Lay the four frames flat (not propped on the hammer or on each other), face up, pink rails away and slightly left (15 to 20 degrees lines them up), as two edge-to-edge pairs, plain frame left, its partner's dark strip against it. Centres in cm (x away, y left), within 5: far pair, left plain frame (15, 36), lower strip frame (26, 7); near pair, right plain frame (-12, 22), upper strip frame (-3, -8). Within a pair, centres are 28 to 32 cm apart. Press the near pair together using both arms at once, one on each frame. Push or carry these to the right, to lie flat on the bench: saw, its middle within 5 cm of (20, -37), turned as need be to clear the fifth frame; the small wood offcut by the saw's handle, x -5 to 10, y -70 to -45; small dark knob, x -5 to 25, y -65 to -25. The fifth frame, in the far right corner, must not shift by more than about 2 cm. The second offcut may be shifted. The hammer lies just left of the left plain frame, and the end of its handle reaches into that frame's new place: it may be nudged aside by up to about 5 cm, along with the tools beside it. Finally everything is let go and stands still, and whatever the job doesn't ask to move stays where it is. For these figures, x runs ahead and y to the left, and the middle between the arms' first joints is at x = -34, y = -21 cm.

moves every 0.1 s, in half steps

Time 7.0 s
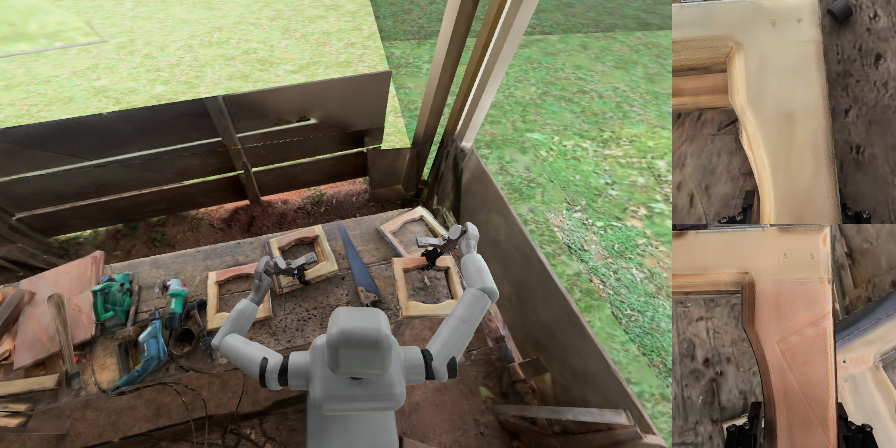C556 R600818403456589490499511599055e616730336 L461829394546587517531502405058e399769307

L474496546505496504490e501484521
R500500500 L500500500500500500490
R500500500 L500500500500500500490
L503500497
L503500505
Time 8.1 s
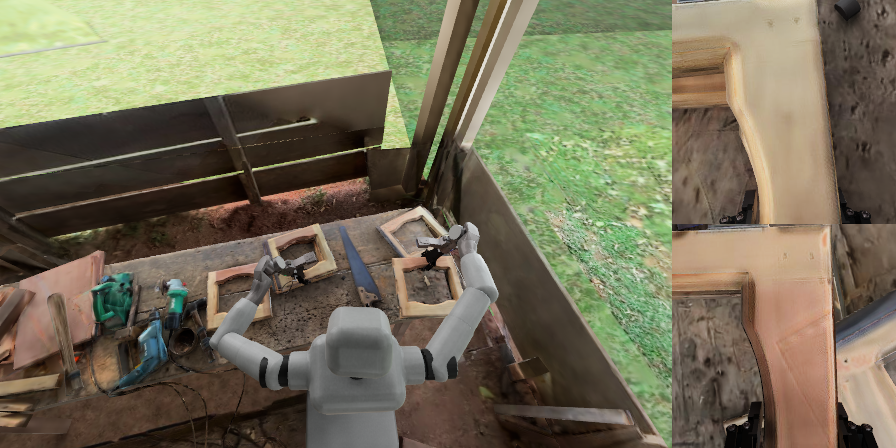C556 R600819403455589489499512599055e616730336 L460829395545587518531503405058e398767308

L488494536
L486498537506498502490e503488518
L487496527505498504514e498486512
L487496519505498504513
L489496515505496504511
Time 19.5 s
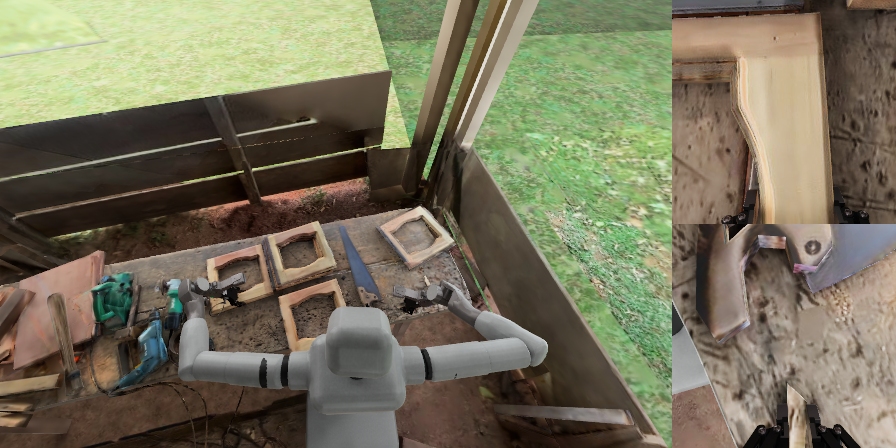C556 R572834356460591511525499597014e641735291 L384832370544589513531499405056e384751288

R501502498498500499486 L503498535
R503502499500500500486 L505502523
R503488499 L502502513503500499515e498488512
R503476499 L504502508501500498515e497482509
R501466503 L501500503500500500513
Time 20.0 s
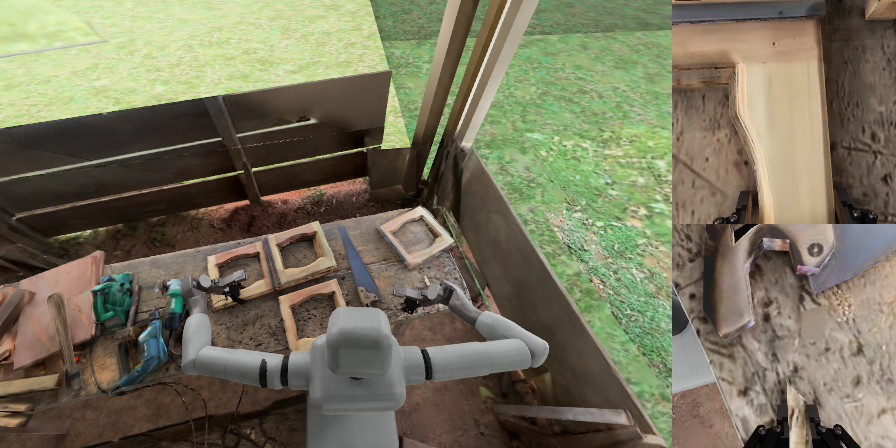C556 R572831355460591510525500597014e641735290 L385833374545588514531499405068e385751292

R501464504 L495494503
R501478504 L495496503
R499490504 L497496503
R499496502 L499496504
R499496502 L499496504
R501496503 L499496504
R501496503 L499496504
R499496502 L499496504
R499496502 L499496504
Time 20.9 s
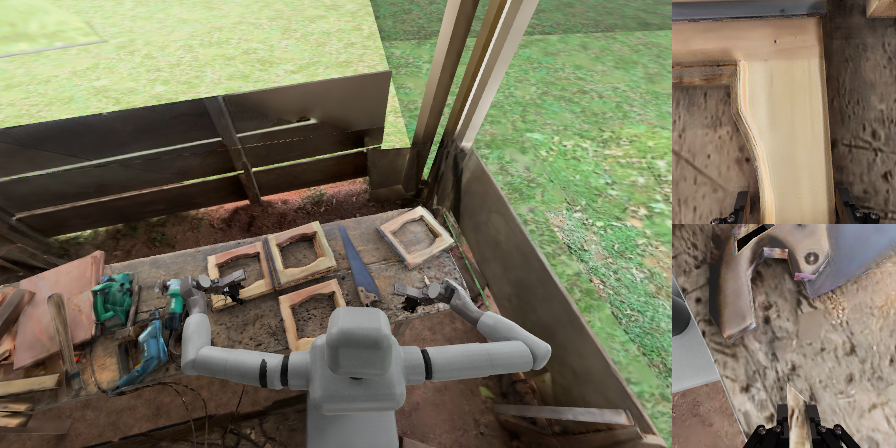C556 R572828356460591510525500597014e641734289 L384833374545588514532499405069e385750291

R499496502
R501496503
R501496503
R499498502
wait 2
R513498513 L498478499
R526500523 L498454499
R546500540 L516426501
R560500549 L535410501
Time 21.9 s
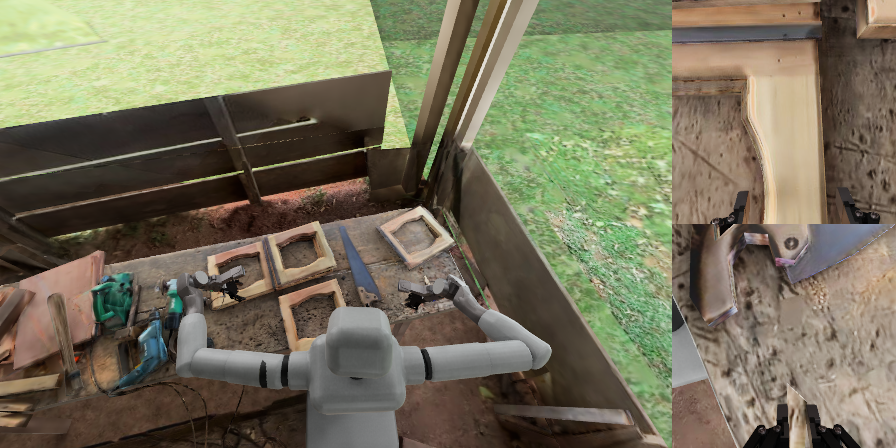C556 R578828360460591510525500597014e641734290 L386822374545588515533499406069e383746289

R571500559 L577438496
R572502562 L610476492501504498500
R557512550 L632500484499506496500
R542522537 L630502484
R522528516 L632500484499504497500
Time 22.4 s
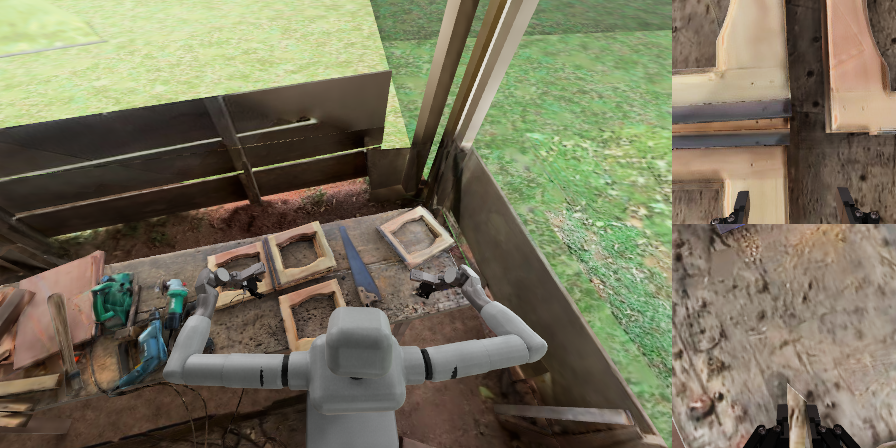C556 R592830372460591511525499597014e640735294 L414815374547587517533501406069e381739283

R508532501 L633498485499506496500
R499520496498500499522 L631500486499504496500
R501506496498500499522 L635500488
R501500498498500499517 L628498488499504496500
L621494490502506494500
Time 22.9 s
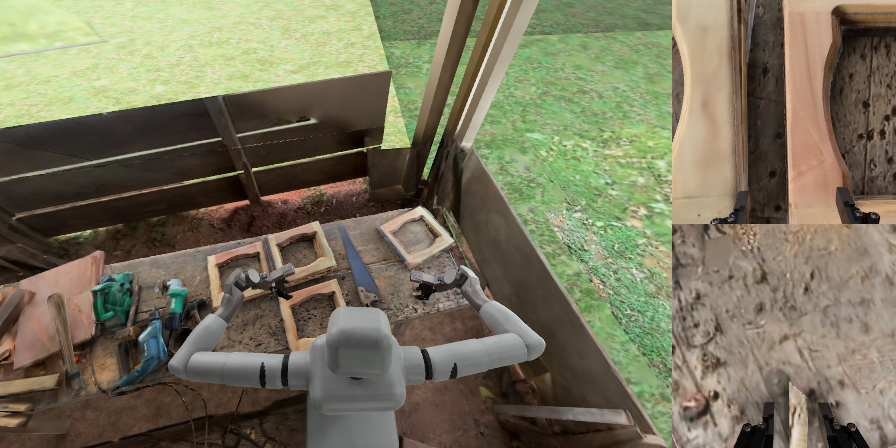C556 R592833372460591510525500597034e640736296 L445814372549586516532500405069e382744286

L591496492
L570498493e511538518
L535498497e508526509
L517500493
L504502495
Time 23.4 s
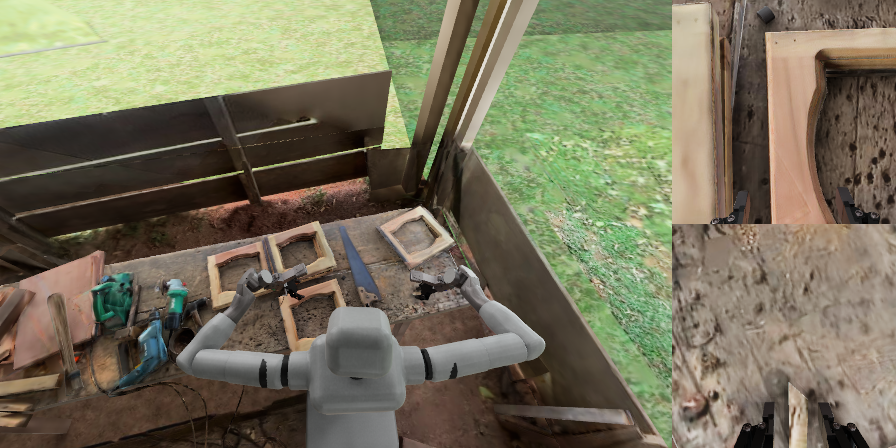C556 R592833372460591510525500597034e640736296 L456814372550585517531500405069e384750290

L503502497
L503502497
L503502497
L503502497
L503502497
L503502497
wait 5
R500476500 L510518501497500509500
R502452501 L522536503494500517500
R473428506503504499500 L539546502494502517500
R447418508501508498500 L539556504494500519500
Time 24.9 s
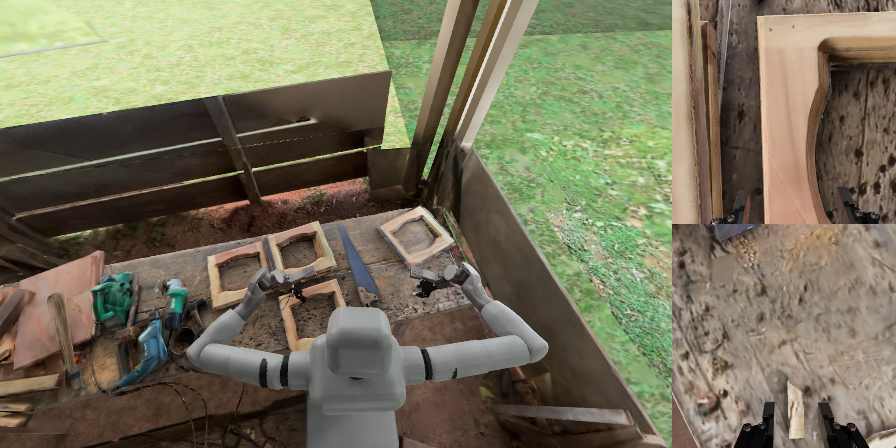C556 R590823372462592510528501596034e640735295 L460822372539591513531500405069e388756296

R401440507501510498500 L528552503494500511500
R377470510501512496500 L518542502
R356484501497510497500 L504536506
R358484504497510495500 L504538501
R358484504497510495500e455554591 L502524501499500502460
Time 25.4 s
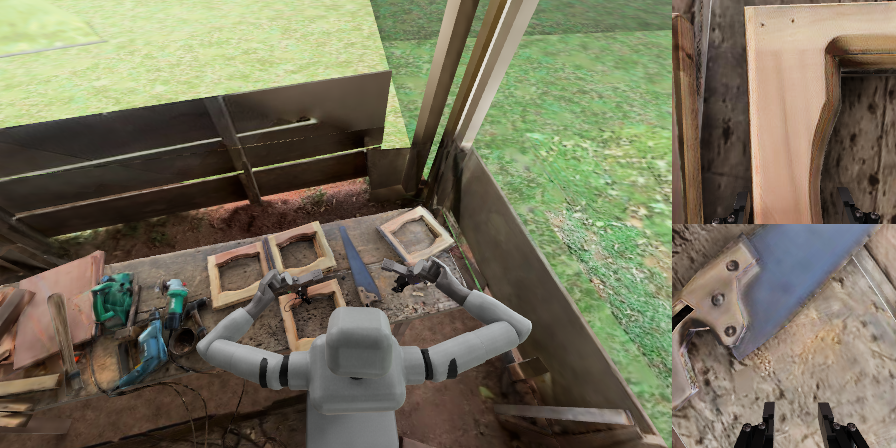C556 R560816376470594515542499591034e635738309 L464832373536593512531500405063e391761300

R357488499497510497500e440572594 L500510500499500502460
R360492496496510499500 L500502500500500500460
R369494495494510498500 L501502498500500500460
R406490505499508496496 L501502498500500500460
R430490507500506494500e445478564 L501502498500500500460
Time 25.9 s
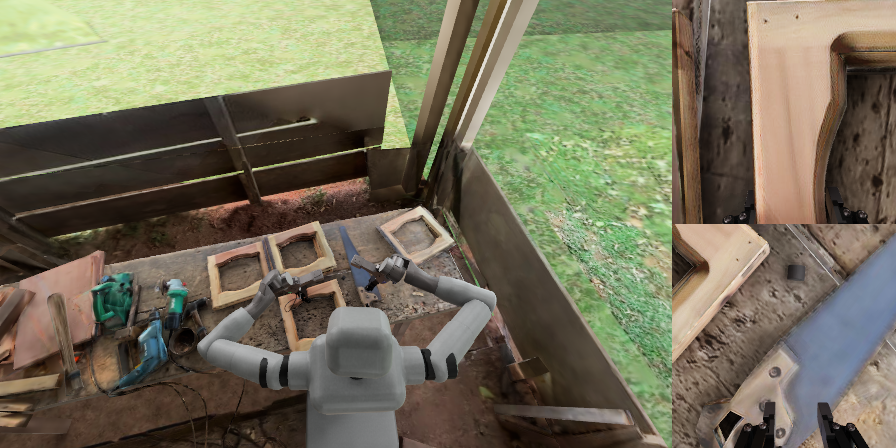C556 R531813376474595515552500586032e620744330 L464833373536593512531500405054e392762300

R464496501e470486532
R491498503
hold
hold
hold
R485518506 L498494499
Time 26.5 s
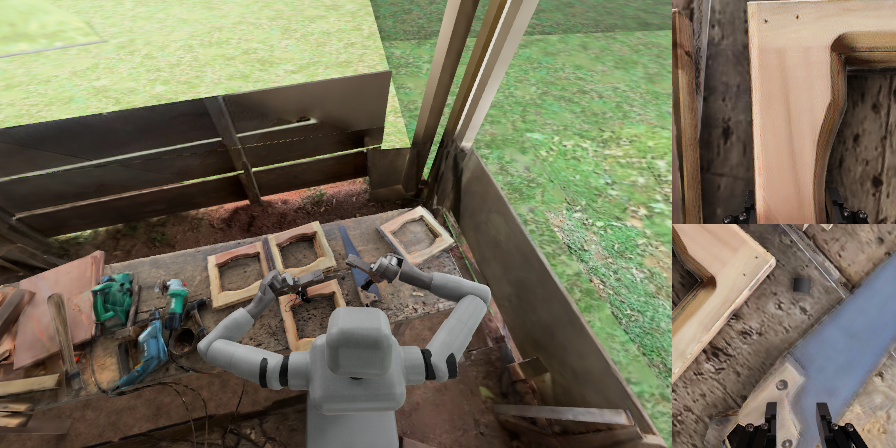C556 R528813377475596516552500585031e616743335 L464833373536593512531500405054e391761300

R470534515500498500500 L496486499
R456554519 L475488494
R448566523497496501500e445500539 L456488492
R462564513e456490532 L433492486
R488552511 L420492480500498500490
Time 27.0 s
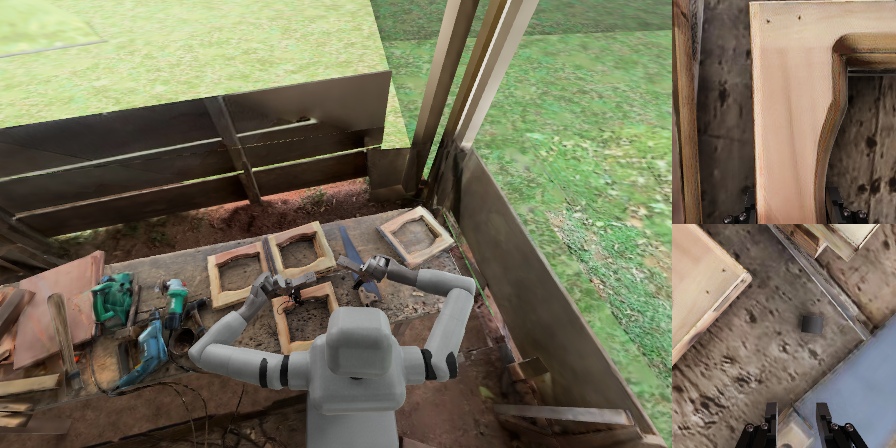C556 R518826382474595515550500587031e607744341 L454832369536593511530500405054e387756294

R499538502 L406494478
R504534493 L402494478502496501490
R515520488e506482500 L399496479
R524508485e513472498 L397496479
R543498497 L397496479499496502490
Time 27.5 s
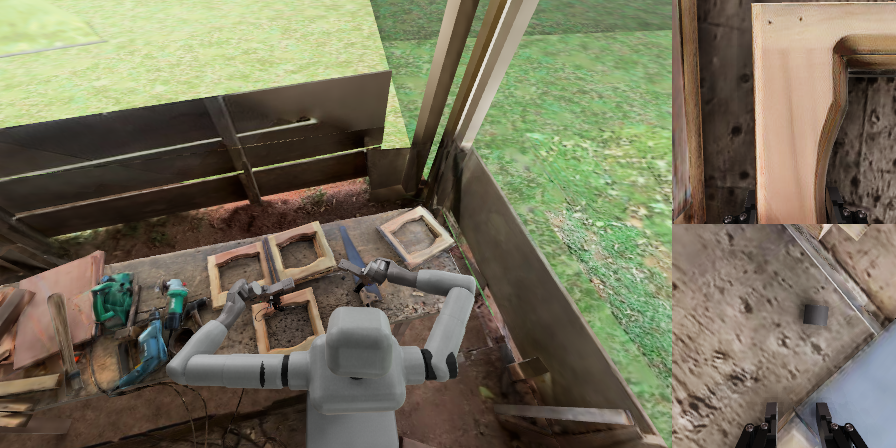C556 R521831380474595514550501587031e608741341 L431832362537592512532499405054e382741282

R555498499 L397496479
R564500504 L398496477
R564502504 L399496475499496502490
R563500506 L399498475
R563500506 L400496478
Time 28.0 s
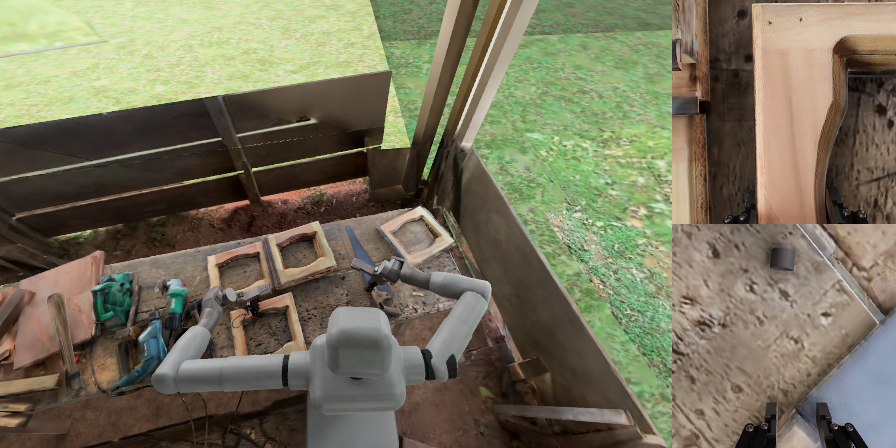C556 R535831381474595514549501587031e617738335 L407832356536592512533499406054e381730276

R559500505 L414496480499496502490
R553500505501500498500 L425496484
R533500502 L451502490
R515502501 L468506496
L485504501
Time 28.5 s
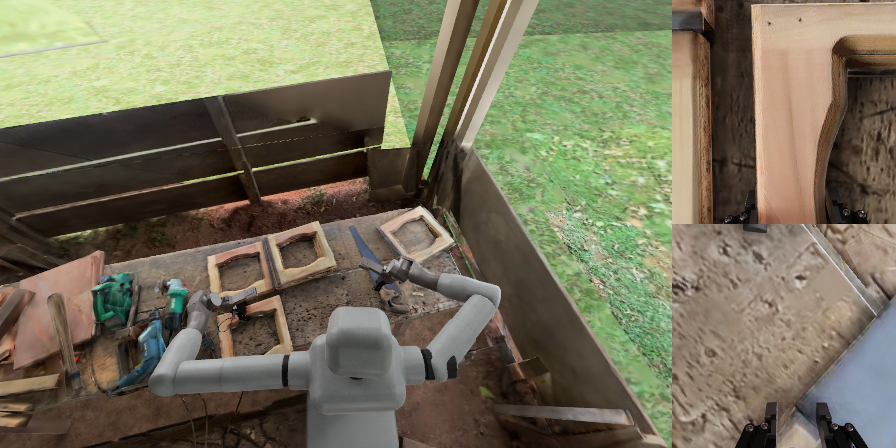C556 R543831382474596514549500587031e621735331 L395832352537592512534499406054e381727275

L489502501
L489502501
L489502501
L489502501
L489502501
L489502501
L489502501
L489502501
L489502501
L489502501
L489502501
L489502501
R492484504 L489502501
R487466508 L489502501
R466440514503498503500 L489502501
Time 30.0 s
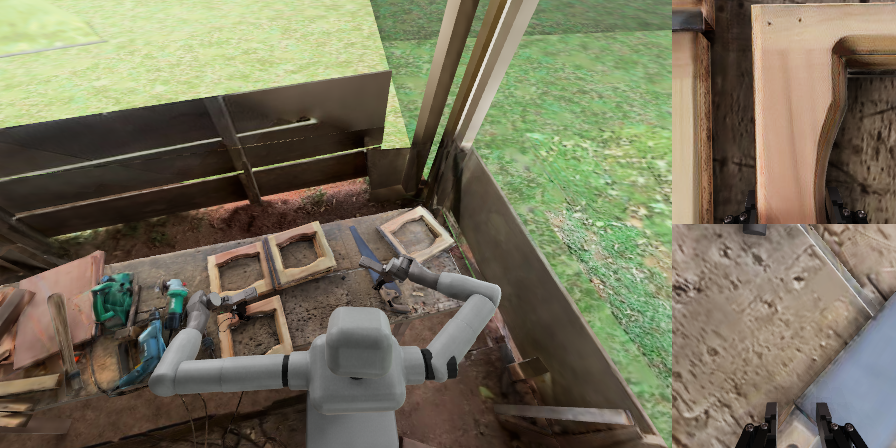C556 R542827383475596514550500587031e620734332 L395832352537592512534499406054e381727275

R453426516504498506500 L489502501
R417446523505496510505 L489502501
R389470531506494513505 L489502501
R386486526506494513507 L489502501
R396490522505496510500 L489502501
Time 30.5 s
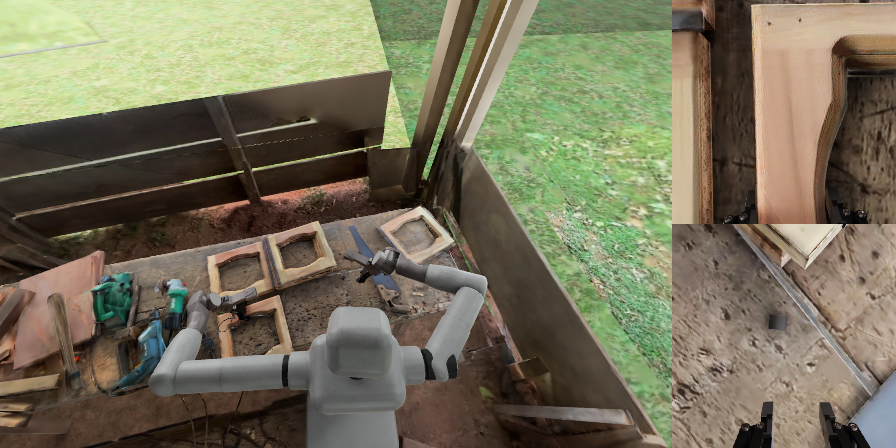C556 R521818389468593518547499588037e611734340 L395832352537592512534499406054e381727275

R419492515503496509500 L489502501
R437492511502496507500 L489502501
R468496506 L489502501
R485496501 L489502501
R494498500 L489502501
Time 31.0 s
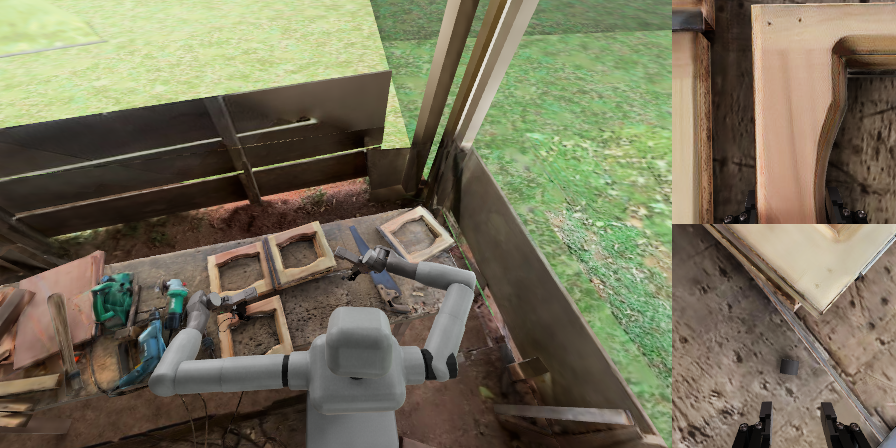C556 R512817391464592519546500589038e605736344 L395832352537592512534499406054e381727275

R494498498 L489502501
R494498498 L489502501
R494498498 L489502501
R494498498 L489502501
R494498498 L489502501
R494498498 L489502501
R496498499 L489502501
L489502501
L489502501
L489502501
R481516506500510500500 L489502501
R466532514500520500500 L489502501
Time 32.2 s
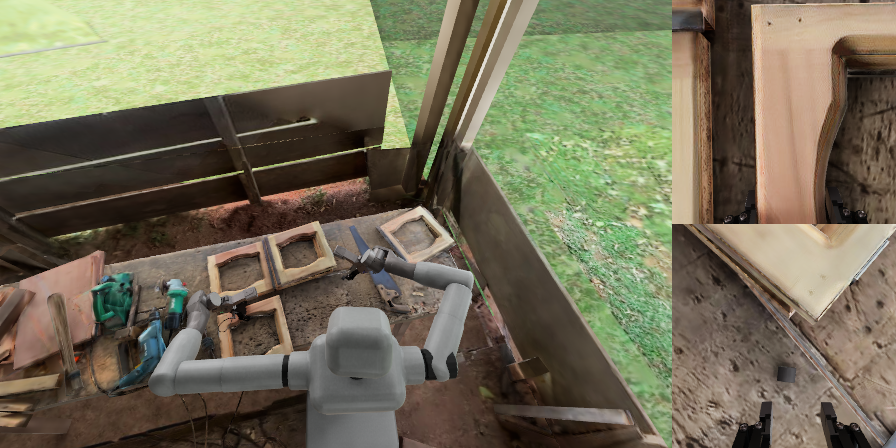C556 R510818393465591521551499586038e603738345 L395832352537592512534499406054e381727275

R462548506499516502500 L489502501
R468554508499514502500 L489502501
R482548504498508499500 L489502501
R487538500 L489502501
R495534503 L489502501
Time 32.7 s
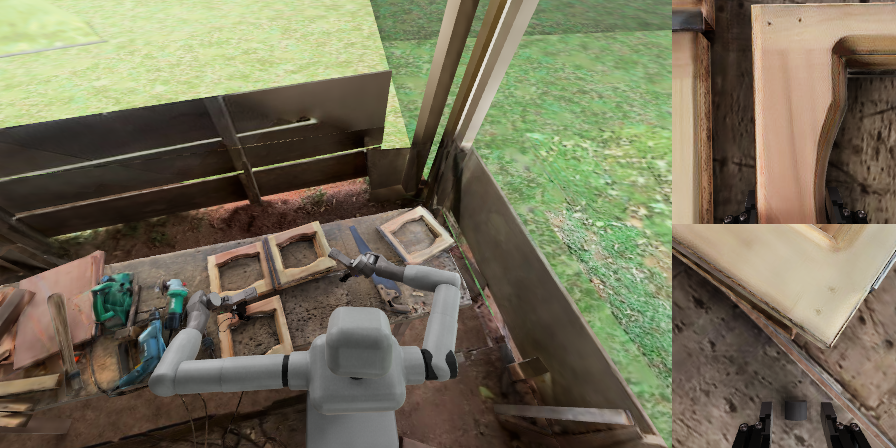C556 R504829394466591523557500582038e596745347 L395832352537592512534499406054e381727275

R497534501 L489502501
R500522500 L489502501
R500512500 L489502501
R499506502500500500461 L489502501
R500504500500500500461 L489502501
